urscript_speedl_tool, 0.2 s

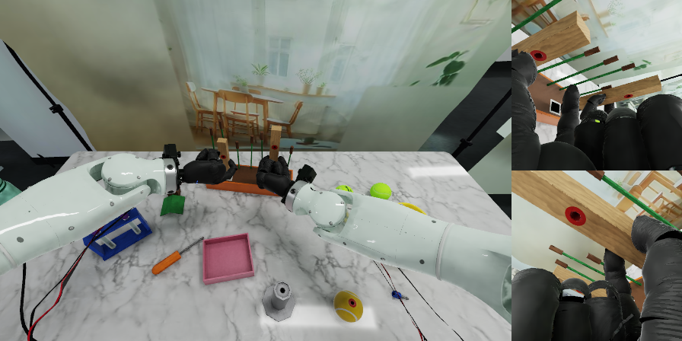R 52 440 454, 16 19 97, 99 -2 -16, 23, tips 5 -124 198, 2 -159 188, -10 -130 105, 7 -131 92, 23 -123 99. L -102 424 437, 12 34 93, 99 -3 -11, 44, tips -33 117 208, -38 177 193, -21 130 100, -12 126 85, 11 123 92. Camera 611, 0 74 68, 100 0 0

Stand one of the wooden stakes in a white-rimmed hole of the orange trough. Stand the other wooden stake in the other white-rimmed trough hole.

speedl(in_tool([-0.016, -0.008, 0.025, 0.00, 0.00, 0.00]), a=5) # right
rq_move(253) # right
set_thumb([0.000, 0.000, 0.000]) # right
set_index([0.000, 0.000, 0.000]) # right
set_middle([0.000, 0.000, 0.000]) # right
set_ring([0.000, 0.000, 0.000]) # right
set_little([0.000, 0.000, 0.000]) # right
speedl(in_tool([0.000, 0.000, 0.000, 0.00, 0.00, 0.00]), a=5) # left
rq_move(129) # left
set_thumb([0.000, 0.000, 0.000]) # left
set_index([0.000, 0.000, 0.000]) # left
set_middle([0.000, 0.000, 0.000]) # left
set_ring([0.000, 0.000, 0.000]) # left
set_little([0.000, 0.000, 0.000]) # left
